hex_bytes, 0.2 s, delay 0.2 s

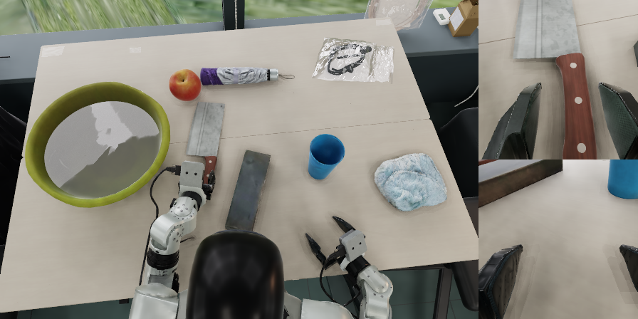R 200 833 201, -52 30 80, 85 7 52, 82. L -97 802 339, 15 50 85, 99 -2 -16, 45. Camera 856, 0 91 42, 100 1 0

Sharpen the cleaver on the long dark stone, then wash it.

80080080080080080000081181C81D8257FF7EE72C
